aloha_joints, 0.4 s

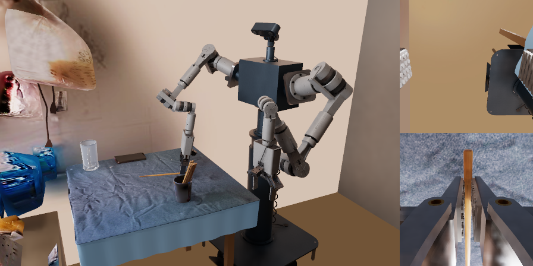R joints -40 93 48 -85 33 106 -89, 407 -93 56, 15 -7 -99, 41 91 -1, 5. L joints 43 93 -98 -108 -23 149 -29, 377 425 166, 0 -1 -100, 0 -100 1, 81. Camera 1167 1184 794, -53 -78 -34, -83 56 0
[0.751, 1.620, -1.717, -1.888, -0.394, 2.602, -0.515, 1.00, -0.697, 1.621, 0.844, -1.490, 0.580, 1.849, -1.562, 0.07]

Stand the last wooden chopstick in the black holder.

[0.751, 1.620, -1.717, -1.888, -0.394, 2.602, -0.515, 1.00, -0.704, 1.615, 1.026, -1.486, 0.753, 1.776, -1.390, 0.00]
